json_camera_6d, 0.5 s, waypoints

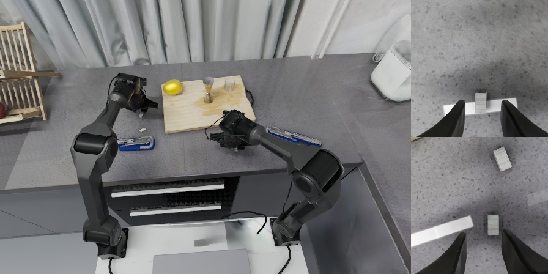R 104 32 871, 12 33 94, 98 13 -17, 34. L -270 -111 968, -8 29 95, 99 14 5, 31. Camera 781, -1 -56 -83
{"right": {"position": [0.104, 0.032, 0.871], "rotation": [0.180, -0.936, 0.303, 0.976, 0.132, -0.173], "gripper": 0.034}, "left": {"position": [-0.270, -0.111, 0.968], "rotation": [0.119, -0.947, 0.298, 0.989, 0.139, 0.046], "gripper": 0.031}}

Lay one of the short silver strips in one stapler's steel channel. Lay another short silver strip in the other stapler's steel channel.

{"right": {"position": [0.113, 0.022, 0.874], "rotation": [0.136, -0.956, 0.261, 0.977, 0.086, -0.194], "gripper": 0.033}, "left": {"position": [-0.270, -0.111, 0.968], "rotation": [0.119, -0.947, 0.298, 0.989, 0.138, 0.046], "gripper": 0.030}}
